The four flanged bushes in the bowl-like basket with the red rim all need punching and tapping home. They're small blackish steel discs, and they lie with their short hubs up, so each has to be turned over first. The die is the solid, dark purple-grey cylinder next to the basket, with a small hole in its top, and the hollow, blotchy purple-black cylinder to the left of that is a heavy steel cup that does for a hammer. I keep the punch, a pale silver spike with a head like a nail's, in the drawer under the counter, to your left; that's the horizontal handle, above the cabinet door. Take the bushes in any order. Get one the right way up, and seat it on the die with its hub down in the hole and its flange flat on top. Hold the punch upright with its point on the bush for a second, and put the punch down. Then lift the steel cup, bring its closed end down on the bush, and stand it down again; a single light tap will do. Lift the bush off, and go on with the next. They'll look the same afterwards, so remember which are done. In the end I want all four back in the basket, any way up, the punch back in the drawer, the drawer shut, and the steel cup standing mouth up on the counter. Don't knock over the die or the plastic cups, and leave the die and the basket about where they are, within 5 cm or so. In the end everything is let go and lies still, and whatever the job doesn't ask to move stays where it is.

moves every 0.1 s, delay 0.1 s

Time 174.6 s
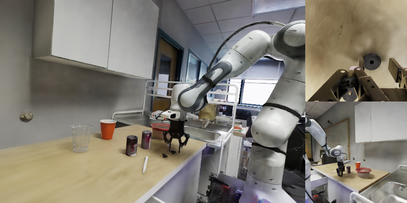C503 R535575441501600498597499477046e618443387

R495505502
R495505502
R496505502
R498504501
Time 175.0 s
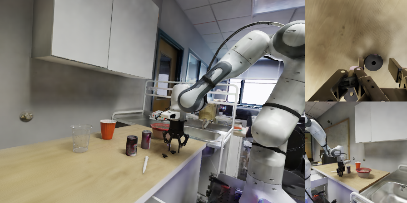C503 R534575441500600499597500477046e617443388

R499502501
hold
hold
hold
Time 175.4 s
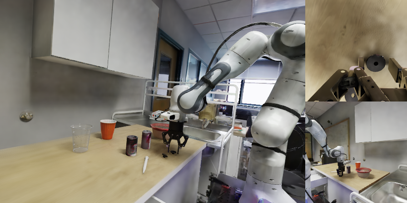C503 R534576441500600499597500477046e616443388

hold
hold
R501499501500500499460
R500499501500500499460
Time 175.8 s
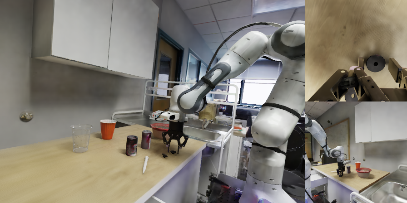C503 R534576441500600500597500477044e616443388

R500499501500500500460
R500499501500500500467
R499487501500500500469
R498476501500500500469
